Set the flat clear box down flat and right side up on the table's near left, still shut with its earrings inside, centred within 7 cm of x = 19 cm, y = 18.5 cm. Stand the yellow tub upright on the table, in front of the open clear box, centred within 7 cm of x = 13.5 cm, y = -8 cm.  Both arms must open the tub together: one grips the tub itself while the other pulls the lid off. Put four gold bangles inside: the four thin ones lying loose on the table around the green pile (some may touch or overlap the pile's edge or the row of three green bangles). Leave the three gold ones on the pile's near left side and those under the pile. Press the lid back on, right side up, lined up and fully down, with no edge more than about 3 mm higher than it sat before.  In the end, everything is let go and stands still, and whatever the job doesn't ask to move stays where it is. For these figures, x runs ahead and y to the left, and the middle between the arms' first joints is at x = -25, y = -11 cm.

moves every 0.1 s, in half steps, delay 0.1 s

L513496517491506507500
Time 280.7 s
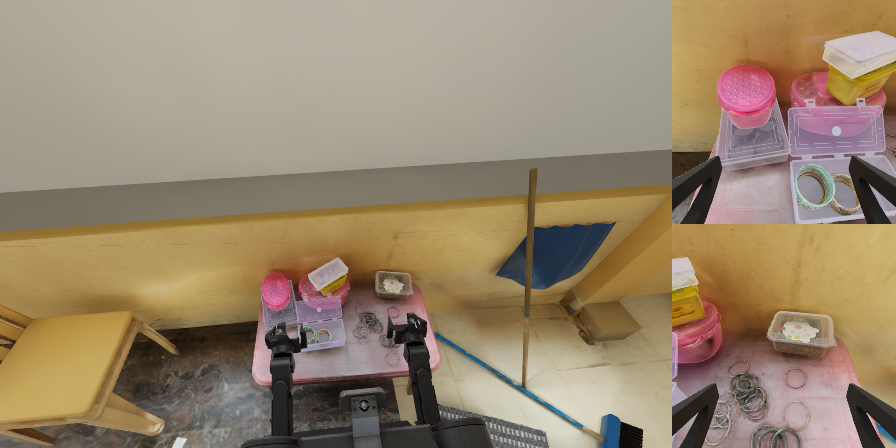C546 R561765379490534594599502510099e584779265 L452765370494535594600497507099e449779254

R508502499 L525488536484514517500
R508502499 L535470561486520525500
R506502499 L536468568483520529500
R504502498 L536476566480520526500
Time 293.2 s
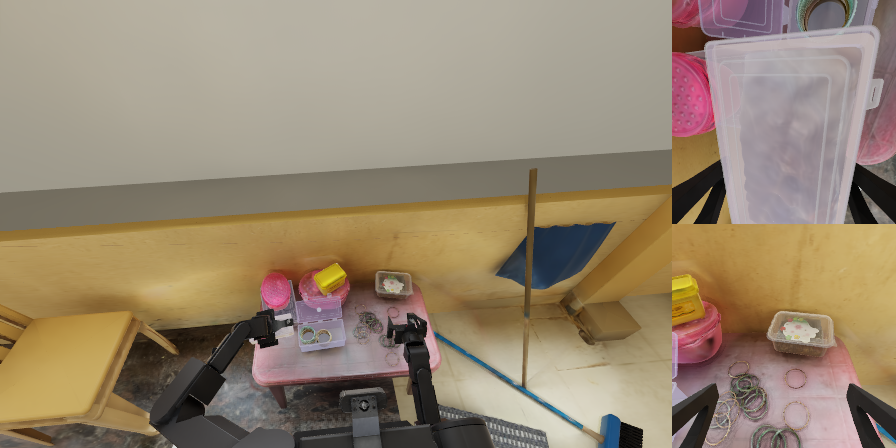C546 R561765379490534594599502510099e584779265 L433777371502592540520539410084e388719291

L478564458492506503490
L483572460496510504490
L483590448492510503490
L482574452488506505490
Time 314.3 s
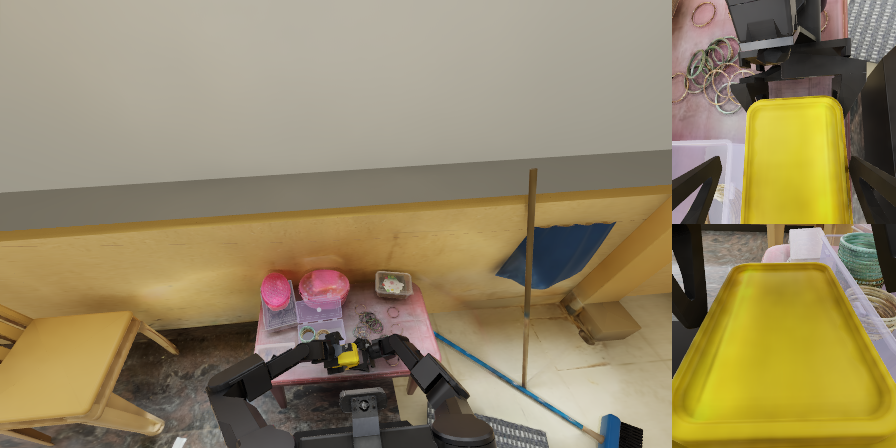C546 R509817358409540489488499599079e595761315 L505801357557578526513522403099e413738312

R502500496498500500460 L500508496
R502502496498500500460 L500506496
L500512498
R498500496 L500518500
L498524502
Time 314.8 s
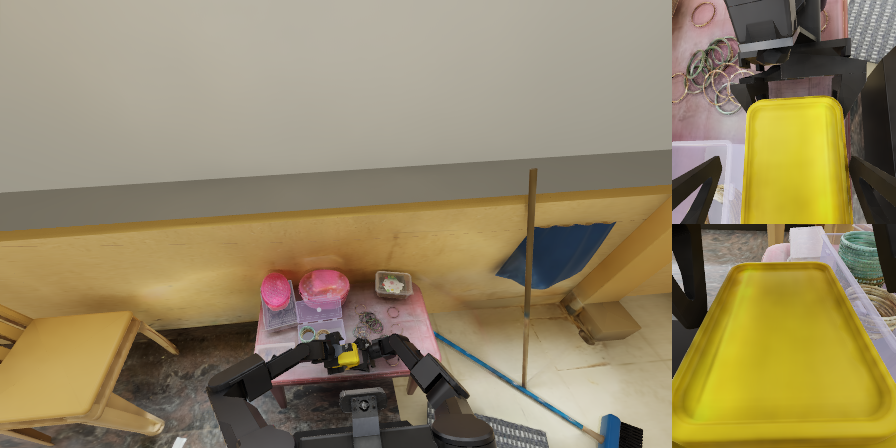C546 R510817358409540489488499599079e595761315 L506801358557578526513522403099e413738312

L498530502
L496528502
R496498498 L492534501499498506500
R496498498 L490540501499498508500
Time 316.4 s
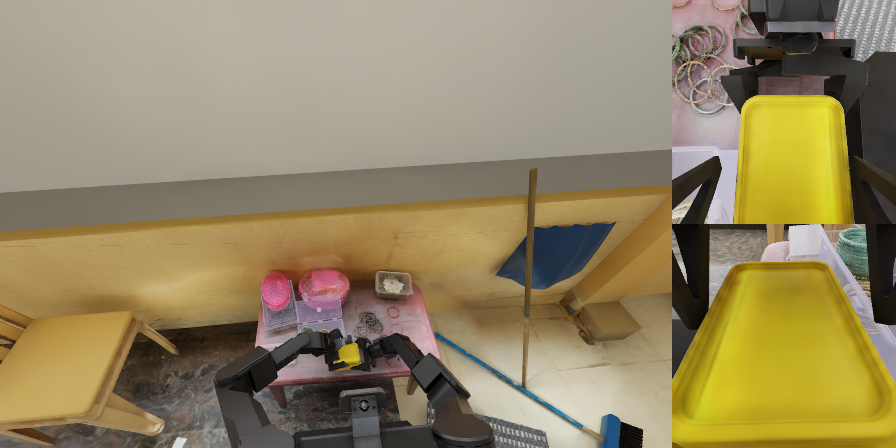C546 R511817358409541489488500599079e595760315 L507804359560580510514502401100e417737316

R496502498 L491514489
R496502498 L491514491
R496502498 L491514491
R496502498 L491514489
R496502498 L491514491
R498502498 L491514489
R498502498 L491514491
R498500498 L491514489
L491514489
L491514489
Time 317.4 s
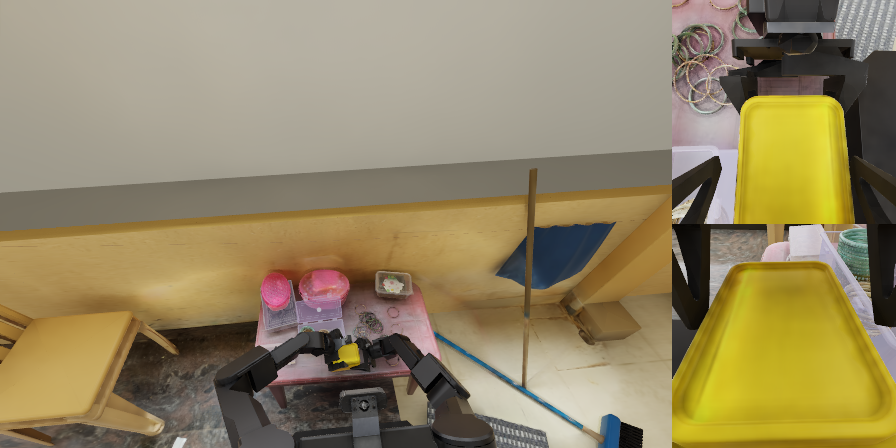C546 R510817358409541489488500599079e595760315 L507804358560580509513501401100e418737317

L497508490500500504500
L503502488504500504500
L507496487506500503500
L513492487510500501500
L511492485514502501500
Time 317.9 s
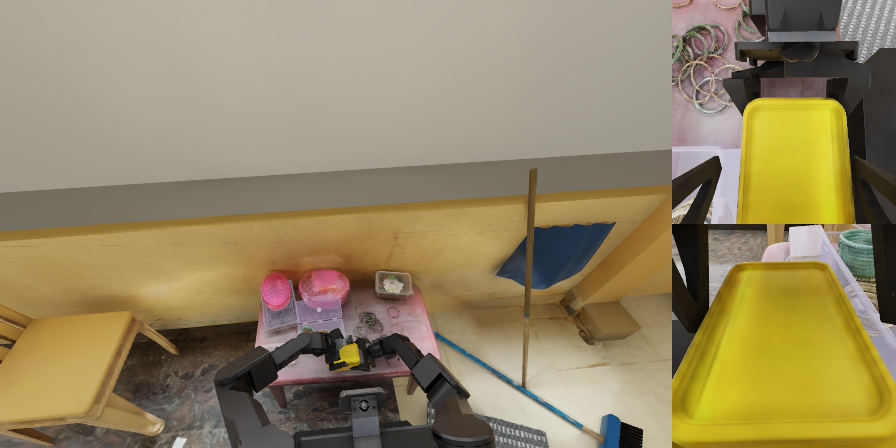C546 R510817358409541489488500599079e595760315 L507803359557581513515505401100e417737316

L510492483518502500500
L508492483520502500500
L505492484522502500500
L505500484512502499500
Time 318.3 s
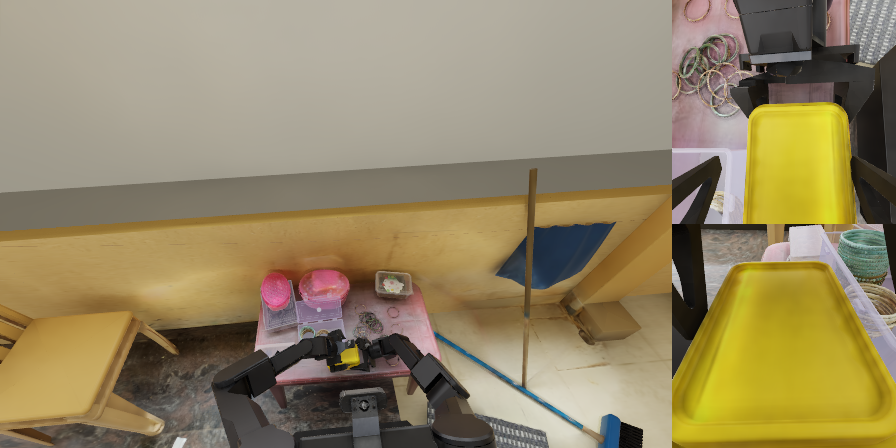C546 R510817358409541489488500599079e595760315 L508802359555580524514519403100e416738314

L503506484
L501508486
L499508486
L499508486
L499508486
L501514488
L501520492
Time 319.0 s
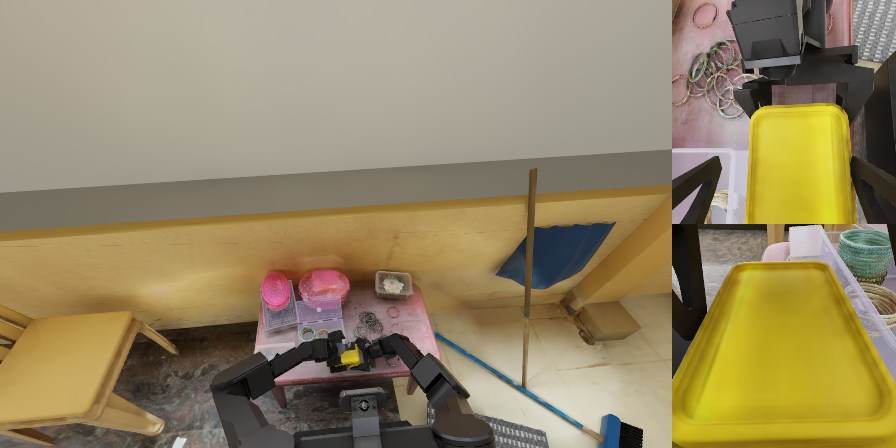C546 R510817358409541489488500599079e595760315 L508801359555579527514523404100e415738313

L499528492
L499532494
L497538494
L496544496
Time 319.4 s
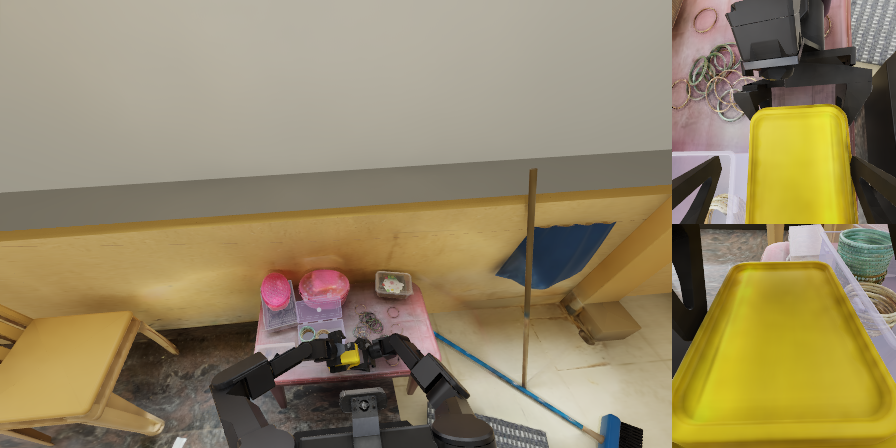C546 R510817358409541489488500599079e595760315 L508801359558577526513523404100e415738313

L497542494498496504500
L497542494495496506500
L497542492491496505500
L497542494486496505500
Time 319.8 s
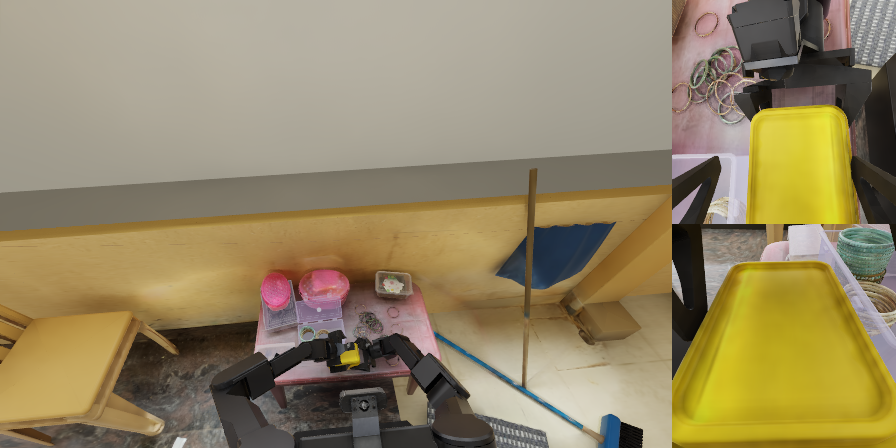C546 R510817358409541489488500599079e595760315 L508801359559577526512524404100e415738314

L497540494480496504500
L497536492478498504500
L497532490476498504500
L495528484476498502500
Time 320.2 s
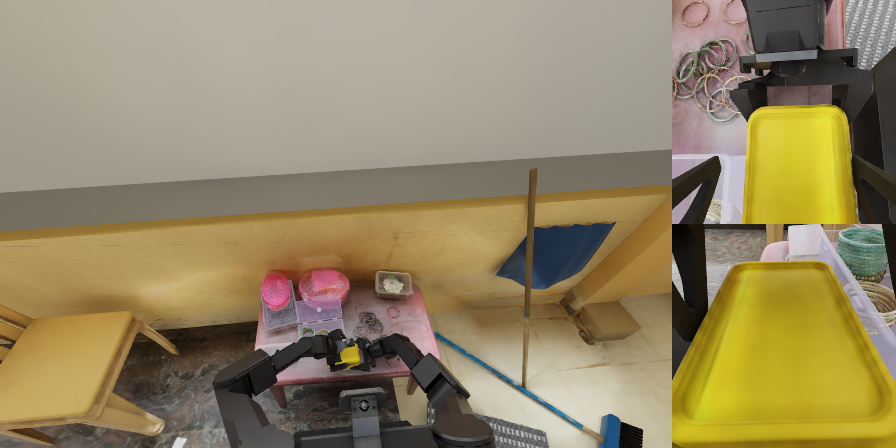C546 R510817358409541489488500599079e595760315 L508803359559579518513512402100e417738315

L496522480476498502500
L498518482484500503500
L499516484494502501500
L499514484e501512490
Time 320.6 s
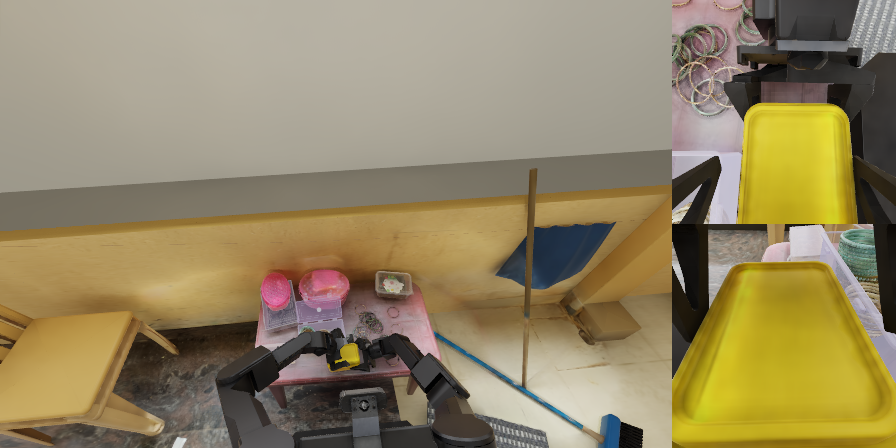C546 R510817358409541489488500599079e595760315 L508804359559580510515502401100e419737317

L500514482
L499514484
L501514484
L501514484
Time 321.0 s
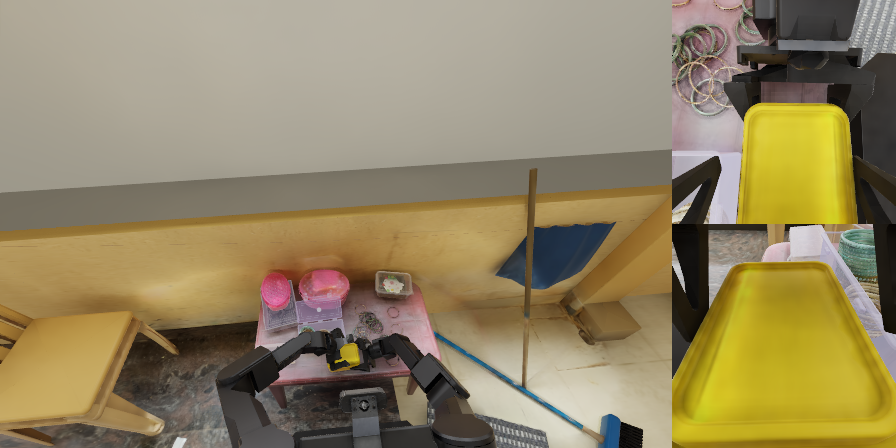C546 R510817358409541489488500599079e595760315 L508804359559580510515501401100e419738317

L499514484
L499514484
L501514484
L500514482
L501512484
L501512484
L500506482500502502500
L500500482504504502500
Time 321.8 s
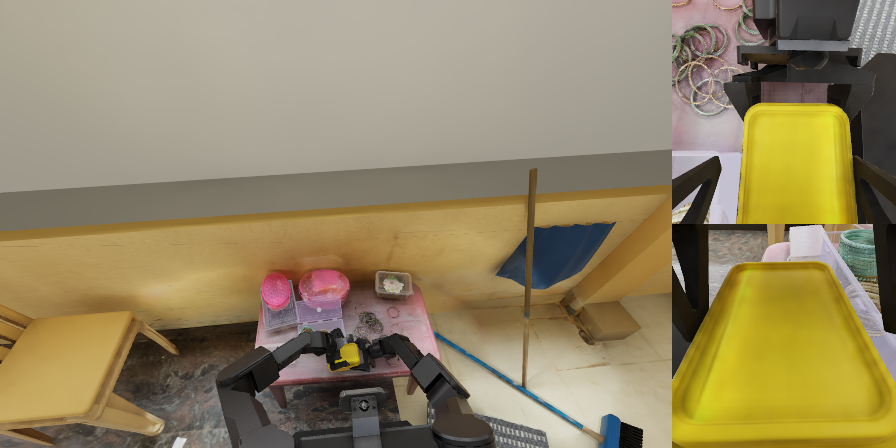C546 R510817358409541489488500599079e595760315 L508804359559580510515501401100e418738316

L500494480510504503500
L504490480512504501500
L502490480514504499500
L502492482516502499500
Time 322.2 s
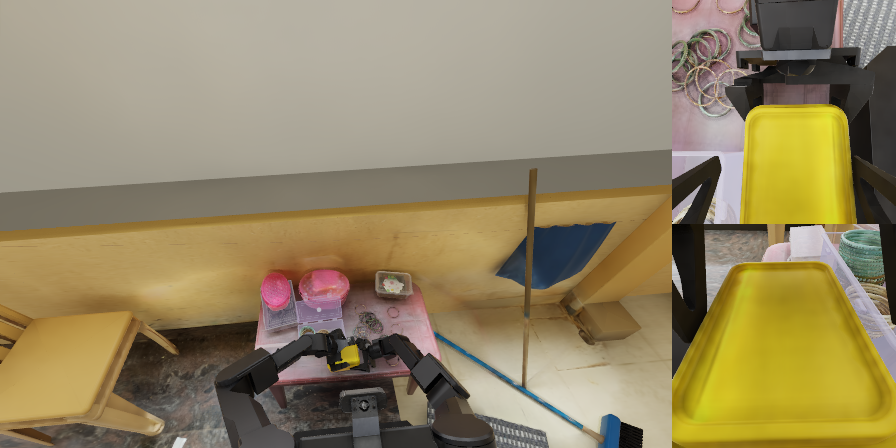C546 R510817357409541489488500599079e595760315 L508803359557581516514510401100e418738315

L499492484518502500500
L501492484518502500500
L499500484510500501500
L499506484
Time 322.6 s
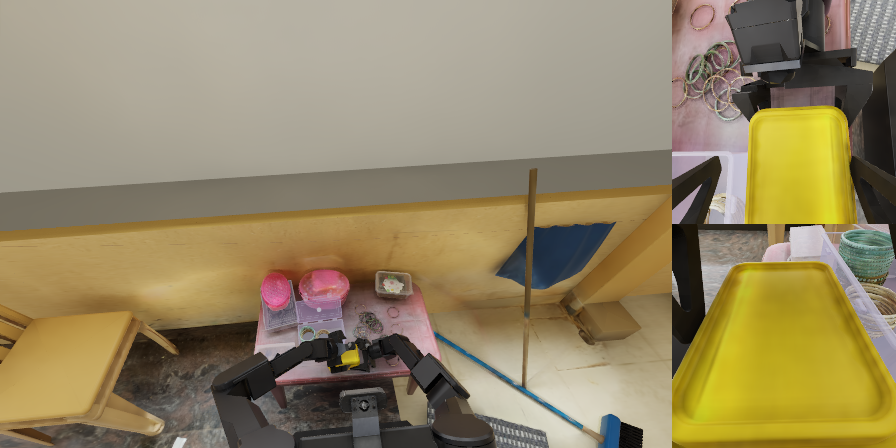C546 R510817357409541489488500599079e595760315 L508801359556579526513523404100e416739313

L499506486
L499506486
L499506486
L499506486
L499512488
L499518490
L499526492
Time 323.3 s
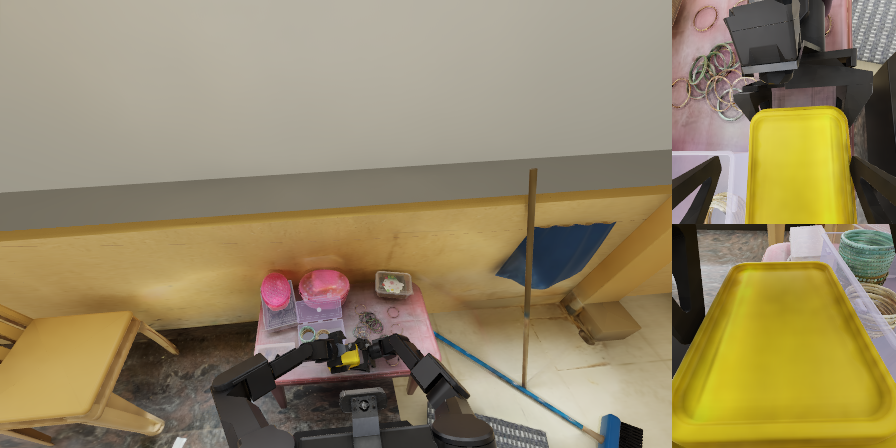C546 R510817357409541489488500599079e595760315 L508801358556578527513524404100e415739313

L495532493
L493538493
L492544495
L490542495495498506500
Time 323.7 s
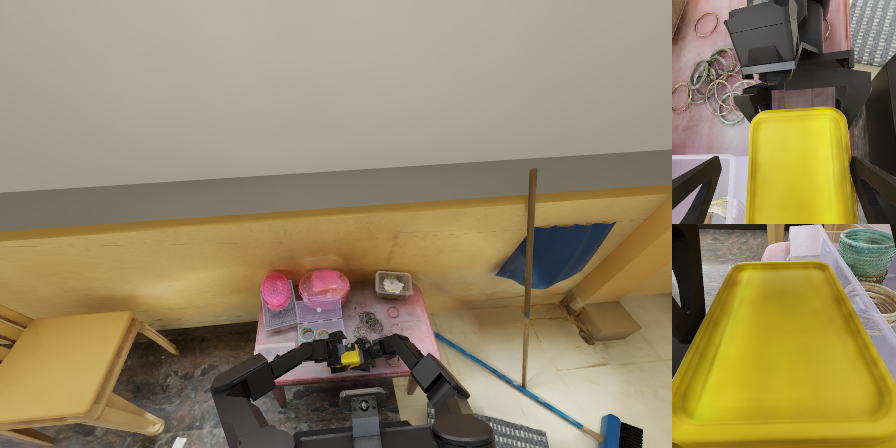C546 R510817358409541489488500599079e595760315 L509801359558577527512524404100e415739313

L491542493491498505500
R496498500 L489542493491496507500
R496498500 L489542493483496507500
R496498500 L489542493480496504500
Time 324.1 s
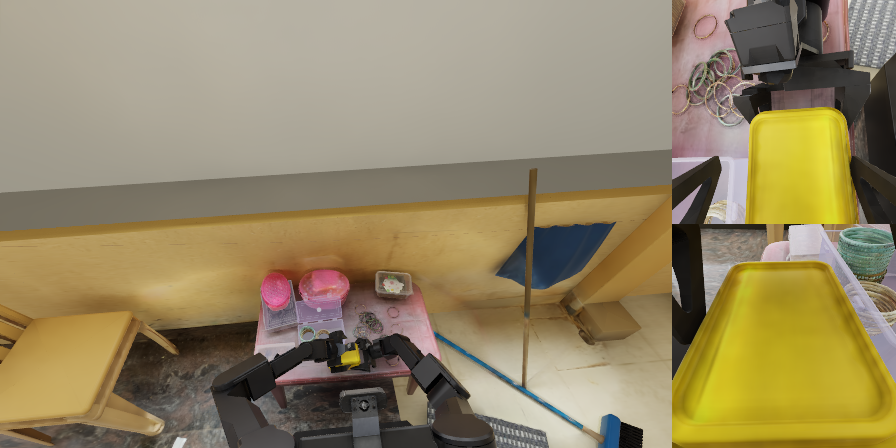C546 R510817358409541489488500599079e595760315 L509801359559577525512522403100e416739313

R496498500 L489536493477498506500
R496498500 L489532489474498504500
L491526485476500504500
R496500500 L490522481476498504500
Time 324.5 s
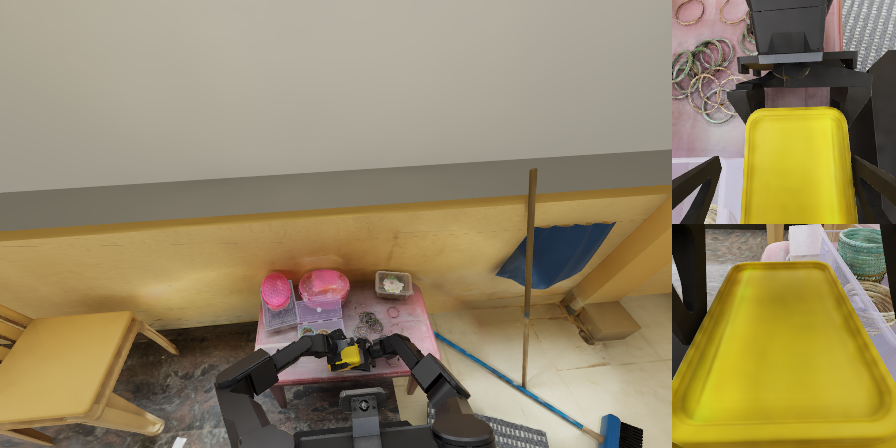C546 R510817358409541489488500599079e595760315 L509803359560579515514509401100e418739315

L492518481484500503500
L493516485494502503500
L497514486
L497514486
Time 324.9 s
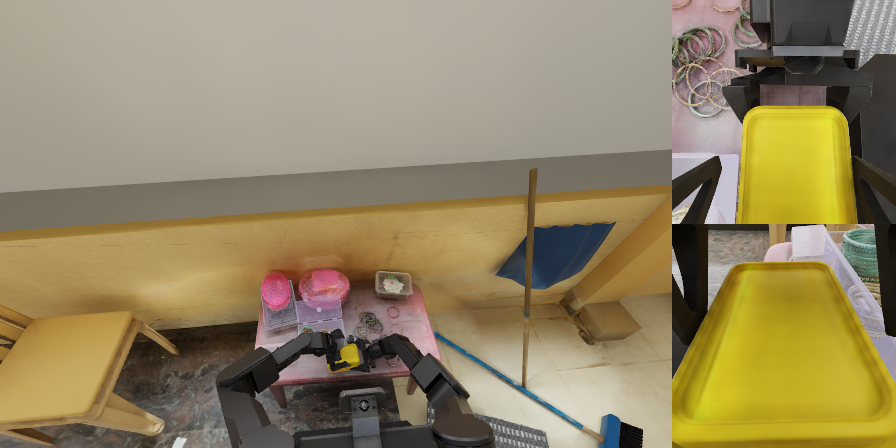C546 R510817357409541488487501599079e595761315 L508804359559580510515501401100e418738316

L497512486
L497512486
L497512486
L495514486
L497512486
L497512486
L497512486
L497512486
L497512486
L495506486500502502500
L495500484504502502500
L496494482510502503500
L498490480512502503500
L498490480514502501500
L499492484518504502500
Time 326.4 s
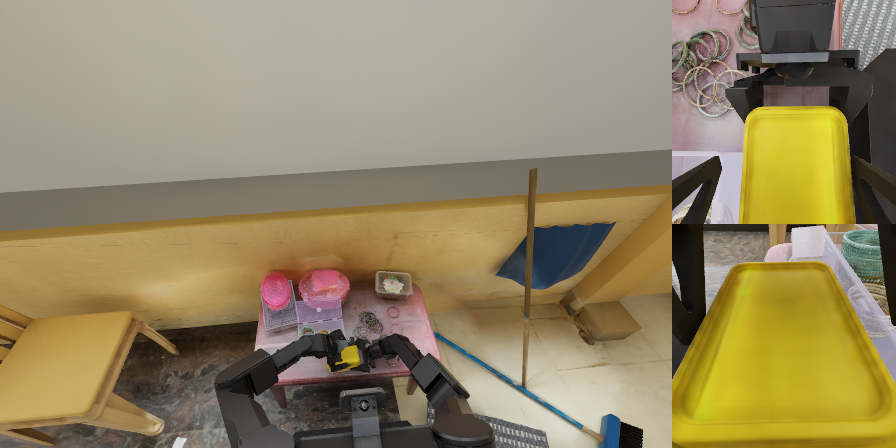C546 R510817357409540488487501599079e595761315 L508803358557580516515509402100e417739315

L497492484518502502500
L497492484518502502500
L497500484510502501500
L497506484
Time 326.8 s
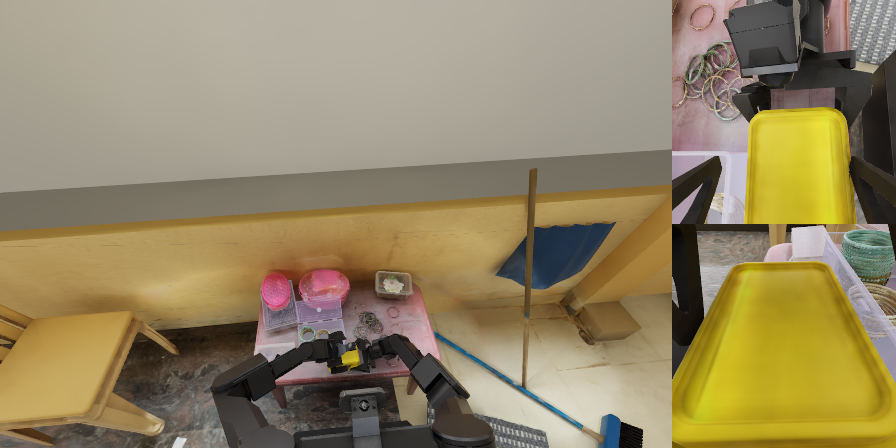C546 R510817357409540488487501599079e595761315 L508801358556579526514522404100e416740312

L497506486
L497506486
L497506486
L497506486
L497512488
L497518490
L497524494
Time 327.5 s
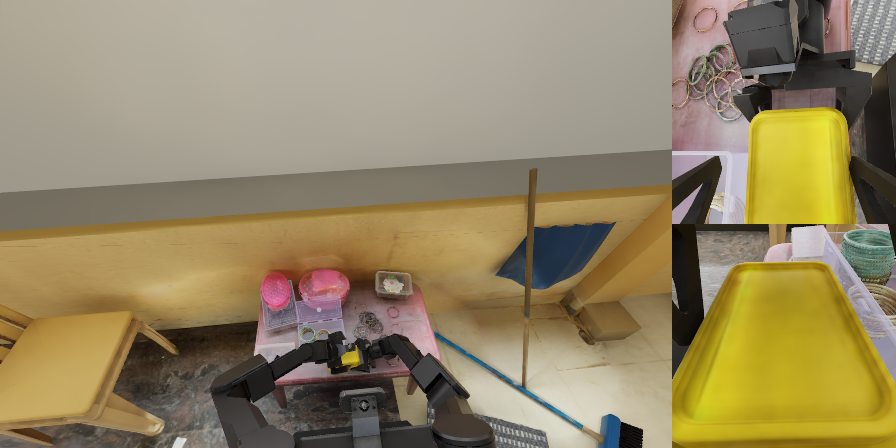C546 R510817357409540488487501599079e595761315 L508801358557578527514524404100e415740312

L496530496
L492538497
L490542497496498504500
L490542495495498506500
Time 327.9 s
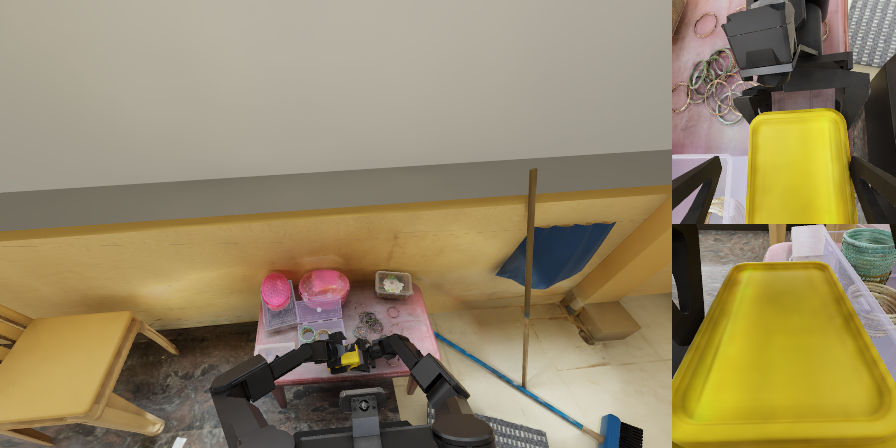C546 R510817357409541488487501599079e595761315 L509801358559576527513524404100e415740312

L488542495493496507500
L488542495491496507500
L488542495483496507500
L488542495477496506500
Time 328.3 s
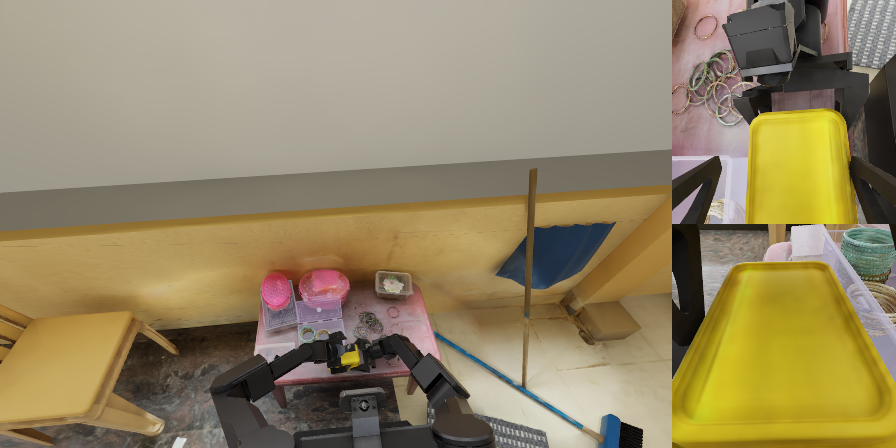C546 R510817357409541488487501599079e595760315 L509801358559576526513523404100e415740312

L488538497475498506500
L489532493475498506500
L489526489475498506500
L489520483476500504500
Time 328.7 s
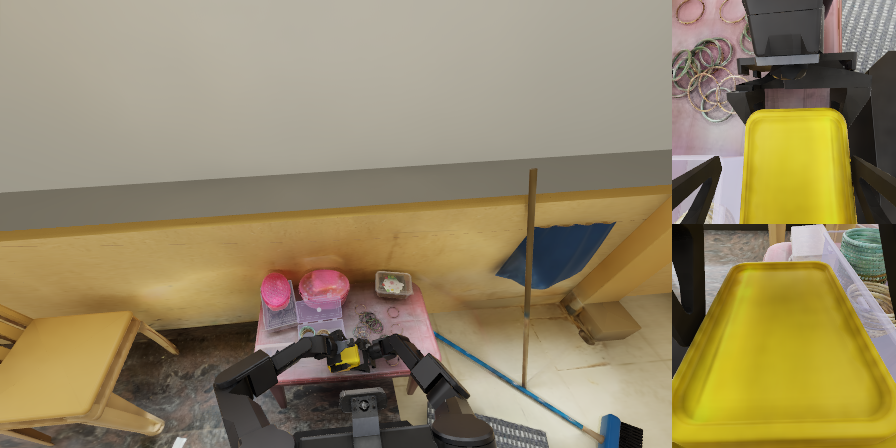C546 R510817357409540488487501599079e595760315 L509803358559579516514509401099e417739314

L491518483484502503500
L495516488492502503500
hold
L507484511e500504498
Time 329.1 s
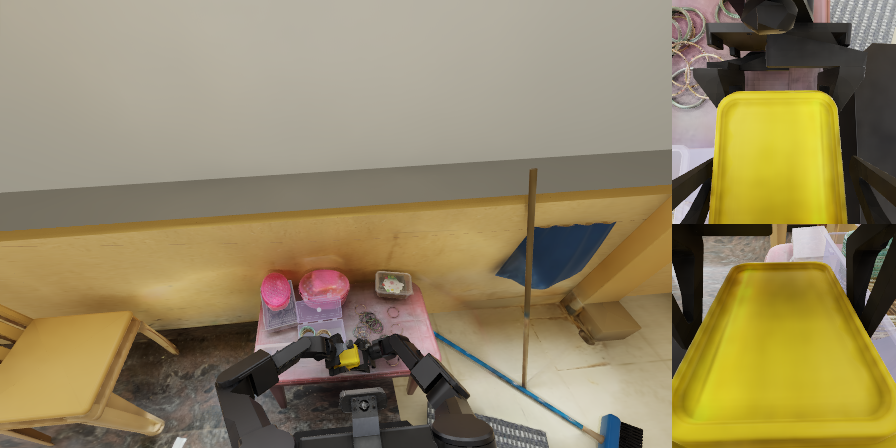C546 R510817357409540488487501599079e595761315 L507808355557582508514500401099e418739315

L507484511e500504498
L507486507
L509488507
L507488507
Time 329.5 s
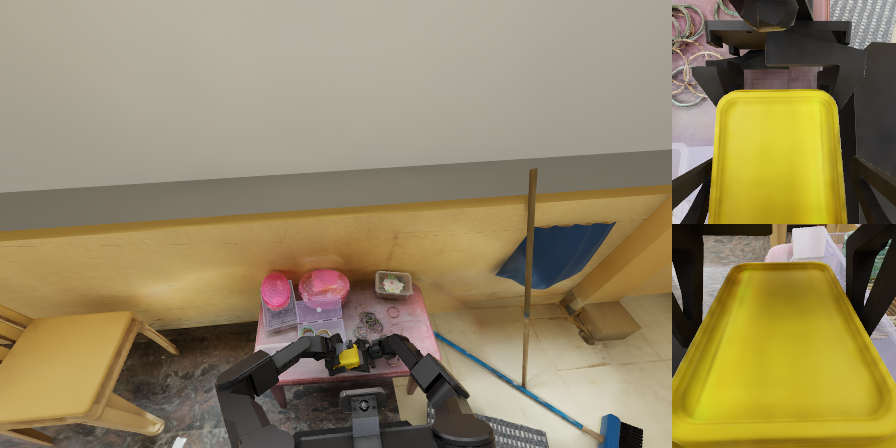C546 R510817357409540488487501599079e595761315 L506808355557582507513499401099e418740315

L507490507
L504492504
L502496502
hold
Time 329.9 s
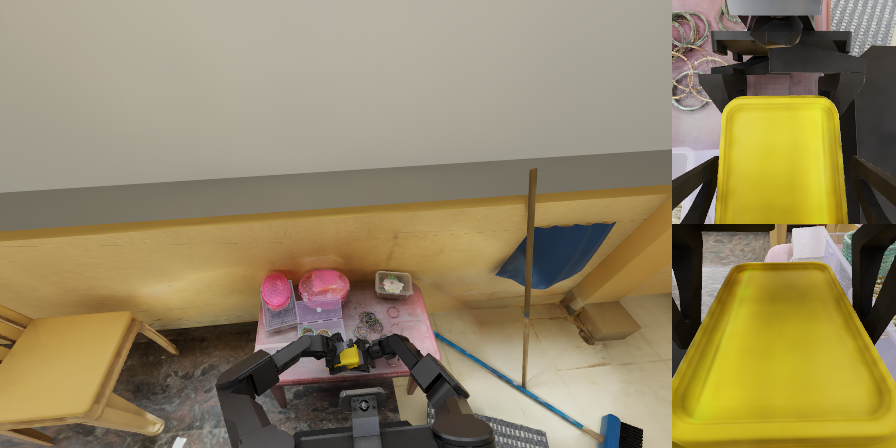C546 R510817357409540488487501599079e595761315 L507807355557581508513500401099e418740315

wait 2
R500500500500500500522 L500490502
R500500500500500500523 L500480502
R516492501500500500521 L500472502
R532486503500500500505 L500468504
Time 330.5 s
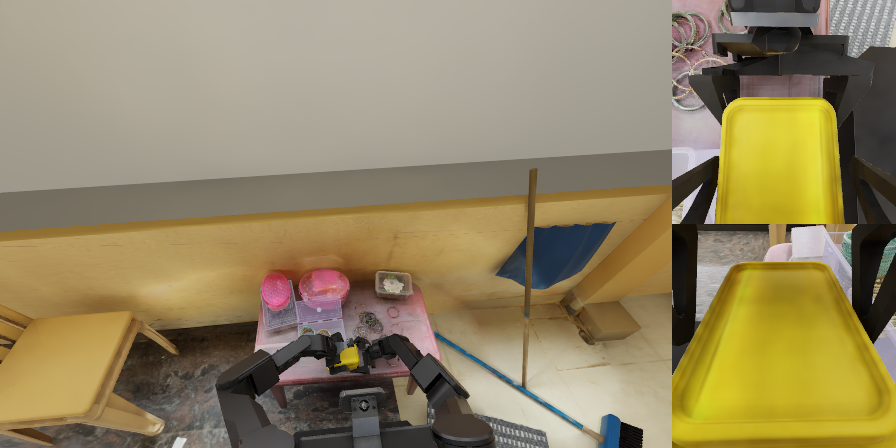C546 R510817357409540488487501599097e595760315 L508805355557582507514499401099e418740315

R550478506 L497466510
R559472509 L493464511
R564466506502504502500 L490470505516498501500
R566462502502506502500 L490476495526498502500
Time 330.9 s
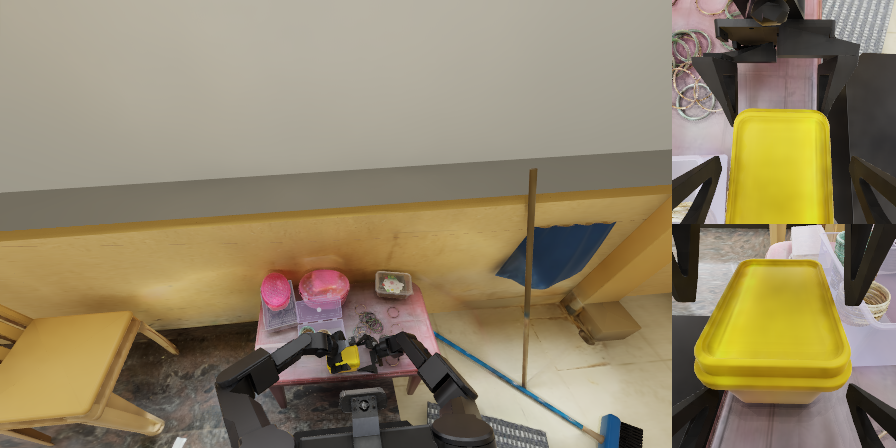C546 R518814358410541488487500599099e601758313 L509800355558581508513500401099e418739315

R549474494 L491486485518502502500
R544476482498512500500 L498498474514502501500
R540472476498518500500 L495502484518500504500
R539470469502516502500 L496500476514502503500
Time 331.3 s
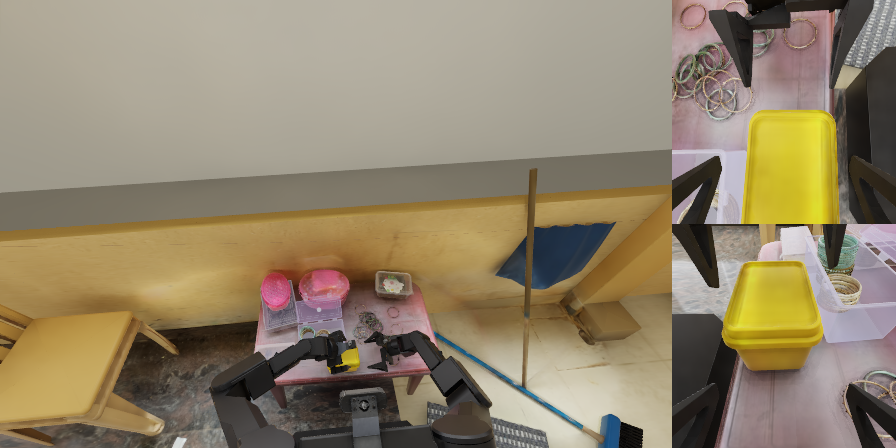C546 R528808358410543495495500600099e610757307 L509797355556580520514515402099e415739312

R540478478500512500500 L494502479512500503500
R523476488502508502500 L493502485508500503500
R517480489502506502500 L491506487
R517486485500506500500 L490506495
